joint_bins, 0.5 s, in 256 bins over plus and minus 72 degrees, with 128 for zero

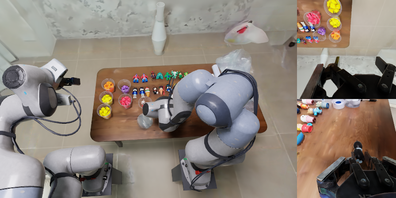R joints -4 9 41 -157 -58 118 -17, 295 -266 49, 14 -75 -64, -98 -21 3, 30. L joints 4 -62 7 -159 1 126 9, 353 362 394, 50 -2 -87, 0 100 -2, 88. Camera -117 -1 1090, 46 -3 -89, -6 -100 0

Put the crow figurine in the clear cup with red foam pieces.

124 120 119 148 181 120 117 0 128 128 128 128 128 128 128 255
